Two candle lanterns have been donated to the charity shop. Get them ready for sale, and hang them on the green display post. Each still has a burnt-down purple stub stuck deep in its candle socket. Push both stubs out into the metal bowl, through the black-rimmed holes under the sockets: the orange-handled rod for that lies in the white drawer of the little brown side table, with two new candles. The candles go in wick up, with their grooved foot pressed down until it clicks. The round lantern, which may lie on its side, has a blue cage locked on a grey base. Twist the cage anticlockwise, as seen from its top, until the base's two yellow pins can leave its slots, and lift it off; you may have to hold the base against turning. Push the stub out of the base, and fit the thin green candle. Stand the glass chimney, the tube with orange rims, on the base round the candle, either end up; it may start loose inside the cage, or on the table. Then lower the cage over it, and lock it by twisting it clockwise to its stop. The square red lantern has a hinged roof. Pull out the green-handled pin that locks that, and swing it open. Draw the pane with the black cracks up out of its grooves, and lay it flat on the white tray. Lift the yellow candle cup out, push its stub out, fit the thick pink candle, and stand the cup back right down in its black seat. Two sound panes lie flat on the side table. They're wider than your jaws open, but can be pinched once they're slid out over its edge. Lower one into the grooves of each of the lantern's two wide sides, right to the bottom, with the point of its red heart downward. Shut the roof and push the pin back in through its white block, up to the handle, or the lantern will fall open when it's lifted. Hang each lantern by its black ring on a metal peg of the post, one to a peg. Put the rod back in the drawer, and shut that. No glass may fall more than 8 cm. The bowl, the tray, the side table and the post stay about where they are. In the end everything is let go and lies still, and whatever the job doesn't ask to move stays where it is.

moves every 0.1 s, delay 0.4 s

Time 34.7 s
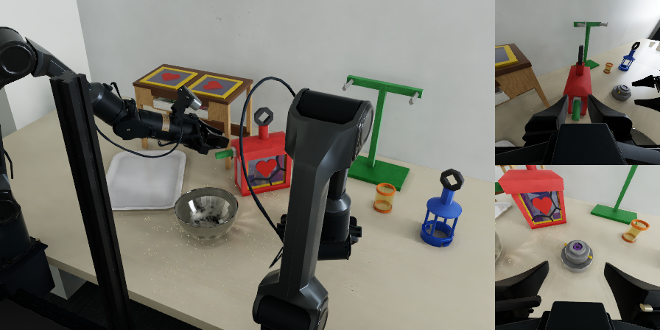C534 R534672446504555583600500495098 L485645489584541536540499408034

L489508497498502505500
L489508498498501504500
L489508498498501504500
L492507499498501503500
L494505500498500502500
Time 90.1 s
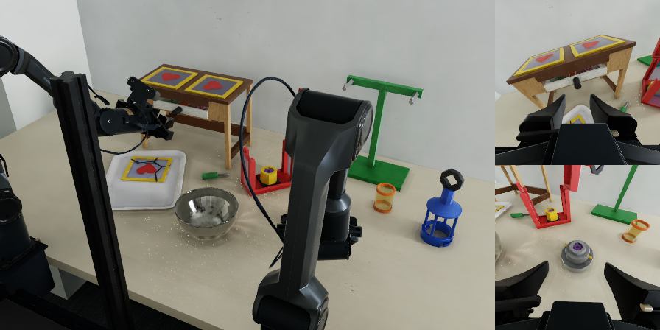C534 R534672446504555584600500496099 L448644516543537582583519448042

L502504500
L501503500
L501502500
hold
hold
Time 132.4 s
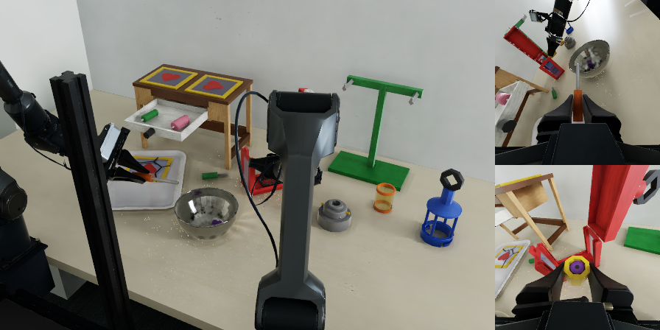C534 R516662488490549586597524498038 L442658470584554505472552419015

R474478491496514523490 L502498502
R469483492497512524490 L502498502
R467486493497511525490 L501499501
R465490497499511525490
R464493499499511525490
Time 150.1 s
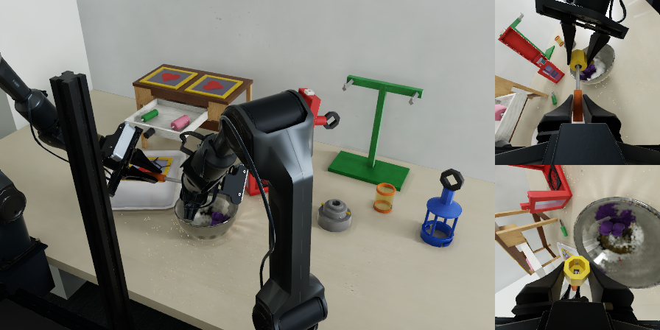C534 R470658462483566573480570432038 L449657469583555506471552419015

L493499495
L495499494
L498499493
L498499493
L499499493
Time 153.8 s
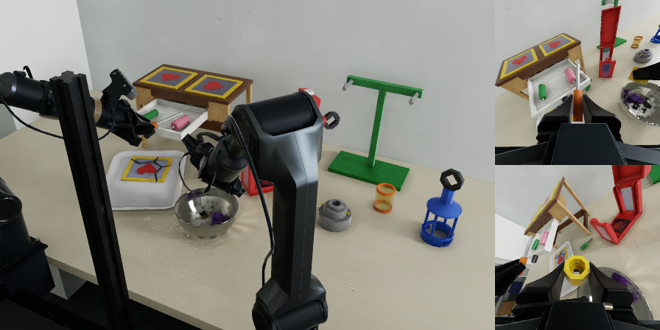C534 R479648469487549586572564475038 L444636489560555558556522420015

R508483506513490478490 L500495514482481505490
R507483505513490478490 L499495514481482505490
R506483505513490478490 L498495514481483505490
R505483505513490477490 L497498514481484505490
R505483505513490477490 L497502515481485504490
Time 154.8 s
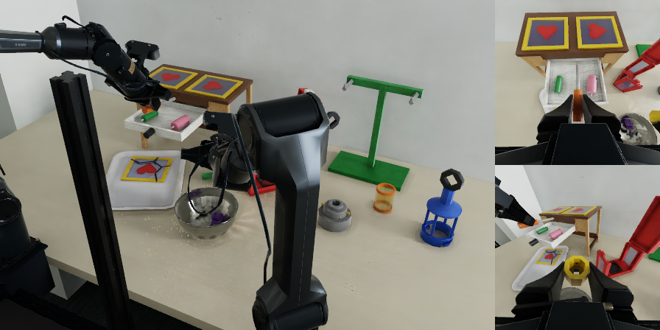C534 R482640472483535592598513513038 L444630503526582551589500455015

R502484501513491478490 L511504518502502498490
R501484501513491478490 L508507510508502496490
R501484501513491479490 L507510505513502494490
R500484501513491480490 L504513501516501493490
R500485500512492482490 L504510499516501493490
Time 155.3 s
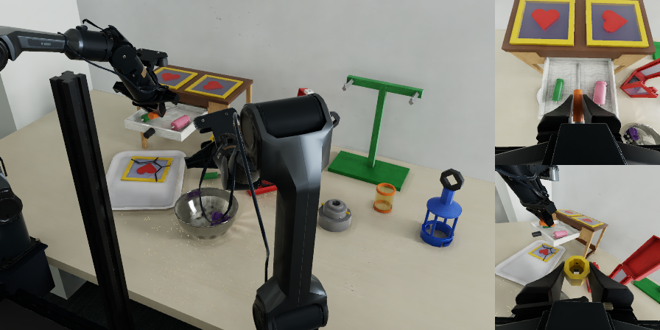C534 R482637473478529593594481528038 L446638510521585548591500459015

R500487500511493485490 L505505499514501493490
R500487500511493484490 L505501500509501496490
R500486500512492483490 L504498500504501498490
R500485499513492480490 L503497499
R499485499514491480490 L502498499
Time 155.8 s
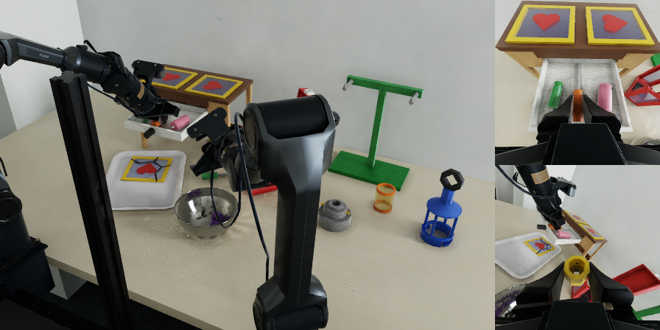C534 R482634473473523593581452535038 L446644511527575561591500459015

R498486498514491479490 L502498499
R498487498514491479490 L502498499
R499489498510494486490 L501498499
R500490499507496494490 L501498500
R500492500504499499490
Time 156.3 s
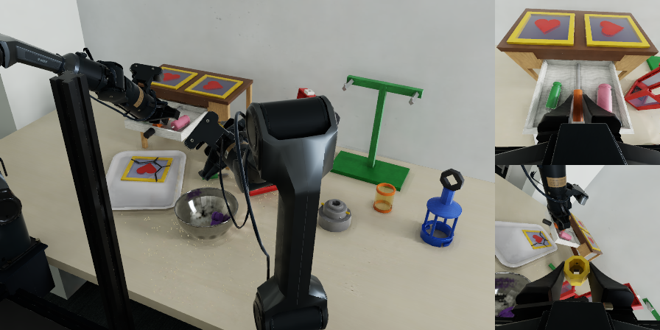C534 R482631472467519593560429536038 L447644512530571564591499459015

R501492500503500501490
R501493500503500501490
R500493500503500501490
R500495500
R501496500
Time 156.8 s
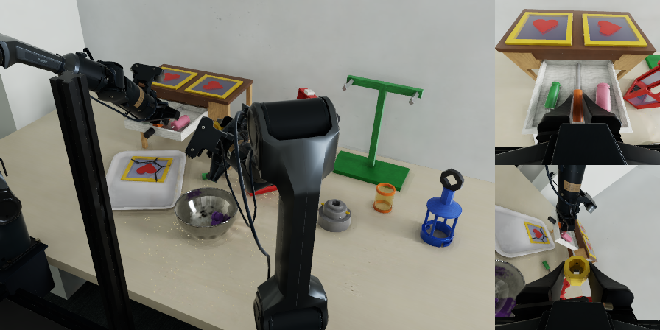C534 R481630472464517591546418534038 L447644511530571564591500458015

R501498500
hold
hold
hold
L500500500500500500515
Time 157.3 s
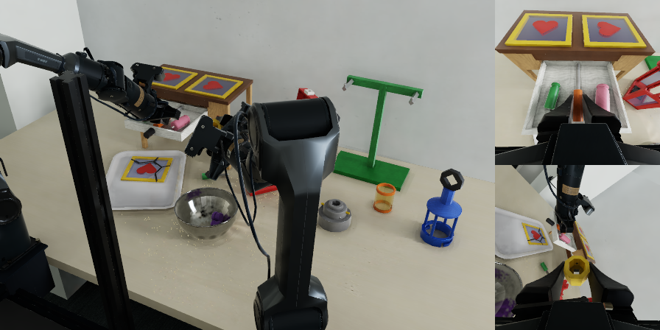C534 R481628472463515592546417532038 L448644511530571564591500458015

L500500500500500500515
L500500500500500500512
hold
hold
hold
hold
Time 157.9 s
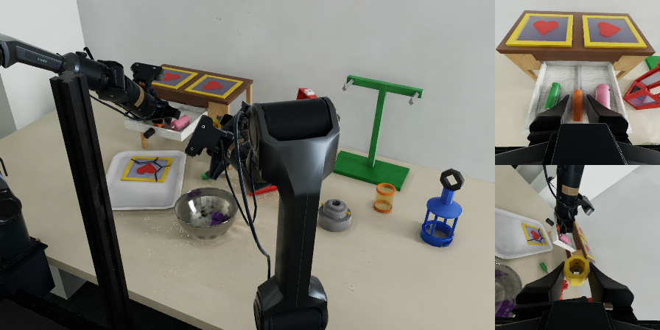C534 R481628472463515592546417532038 L447643511530571564591500458028

L499484493500501500500
L497467487
L502469482501505499511
L506480480502507499511
L506493486501506500507
L506503488500505501500
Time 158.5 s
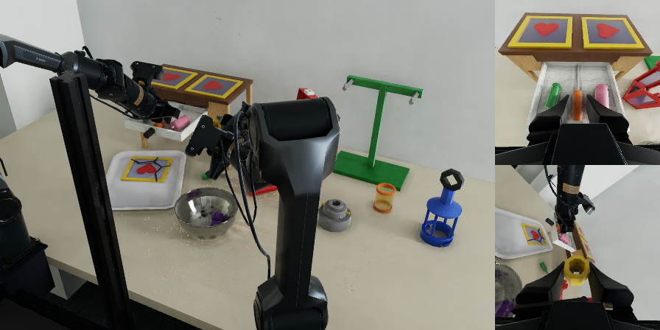C534 R481628472463515592546417532038 L447641510530570564590500457028

L506509490500505501500
L506511489500506501500
L507510491500506501500
L508507492501506500500
L508506493501506500500
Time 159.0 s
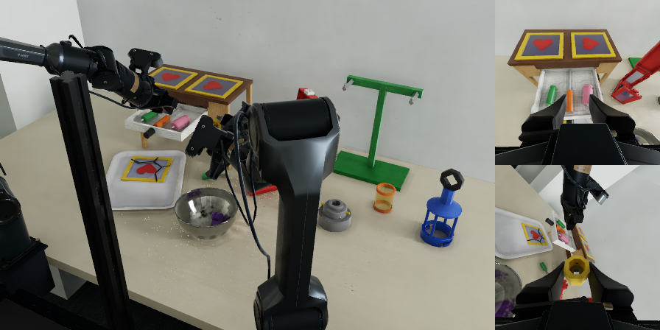C534 R481628472463515592546417532038 L450633505536569564587500451039

L507507493501506500500
L507507493501505500500
L506506494501504500500
L504505496501503500500
L502504498
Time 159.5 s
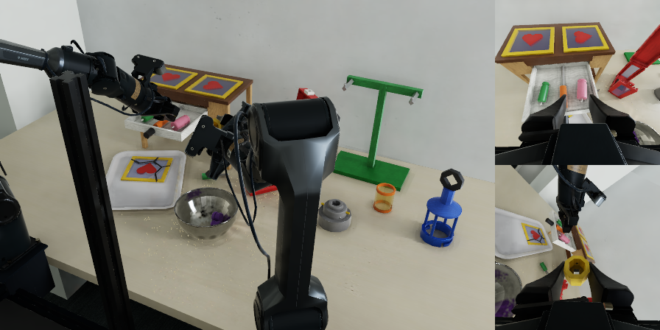C534 R481628472463515592546417532038 L452636502539569561585500447039

L502504499
L502504499
L501504499
L501504499
L501503499
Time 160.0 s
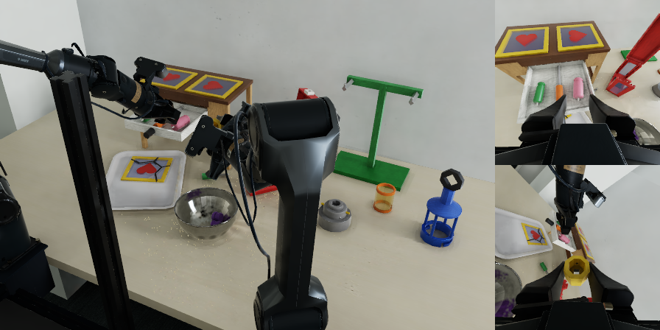C534 R481628472463515592546417532038 L453636500541568561583501444039

L500502500
hold
hold
hold
hold
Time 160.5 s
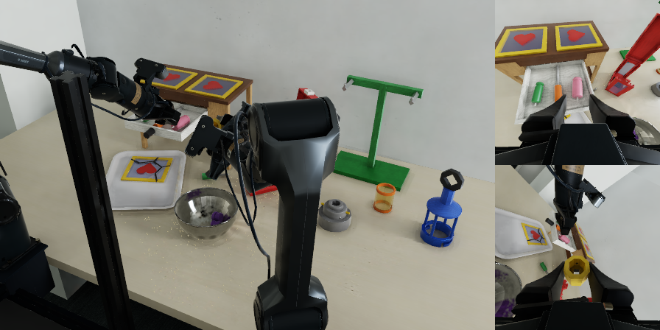C534 R481628472463515592546417532038 L453637500542568560582501443039

L502506505
L504509508
L506511510
L504506508
L503503508
L503502508
L504502509
L504502509500499499500
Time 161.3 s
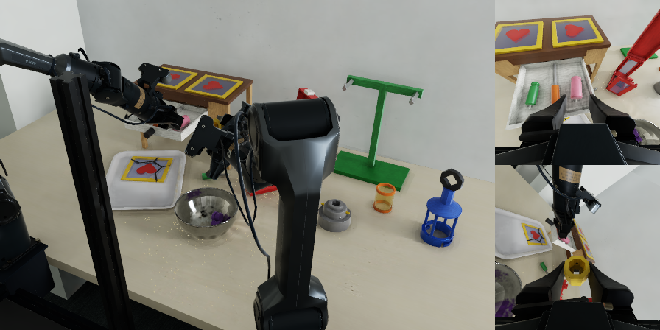C534 R481628472463514592546417532038 L455641501541569560581501442039

L504501509
L504500509
L503498507
L502497505
L501497504
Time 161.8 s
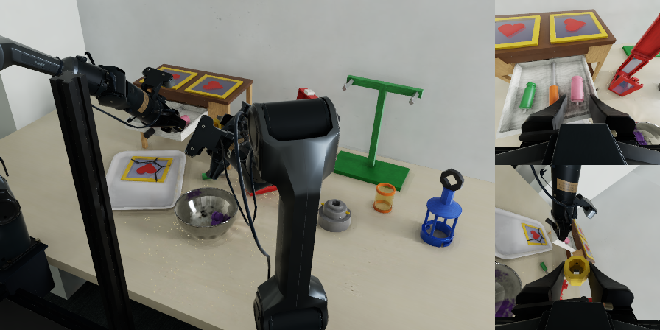C534 R481628472463514592546417532038 L456644503541569559581501442039

L501497503
L501496503
L501496503
L501497503
L500498502
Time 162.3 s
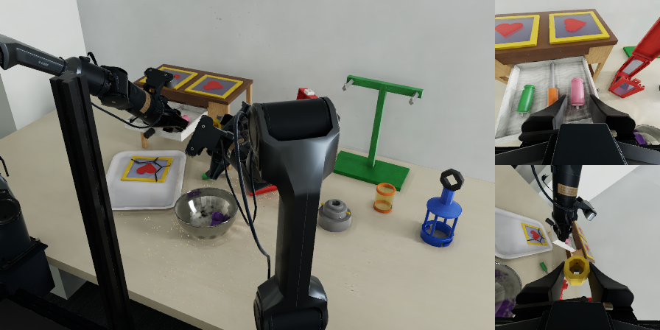C534 R481628472463514592546417532038 L456644504541569559582501442039

hold
hold
hold
L499499500500500500460
L500499500500500500460
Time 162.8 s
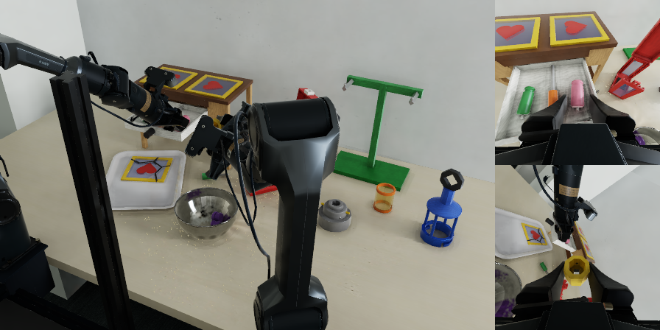C534 R481628472463514592546417532038 L457644505542569559582500442039

L500499500500500500474
L500499500500500500477
L500500500500500500477
L500500500500500500477
L500485500
L500470499
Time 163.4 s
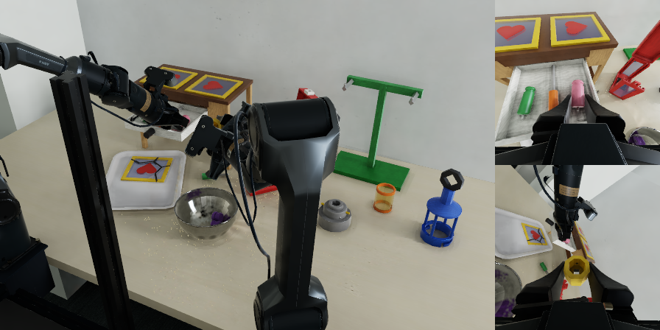C534 R481628472463514592546417532038 L457644505541569560582500443023

L501468494497499499490
L501472489495499498490
L505482475489497495490
L510487464484496493490
L509492470487497494490
L509491468486497493490
L510490464484497493490
